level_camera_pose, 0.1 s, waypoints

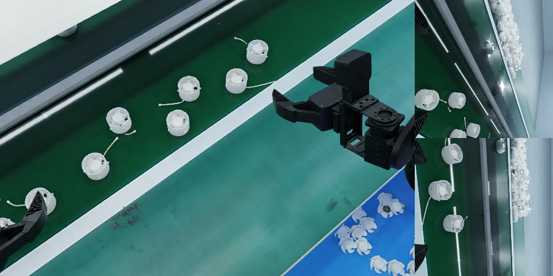R 166 634 446, -48 44 76, 85 0 53, 94. L -325 617 216, 11 38 92, 99 0 -12, 94. Camera 768, 0 89 45, 100 0 0
R542658361452544576585500553094 L419654304511538592599500488094

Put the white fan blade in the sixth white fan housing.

done
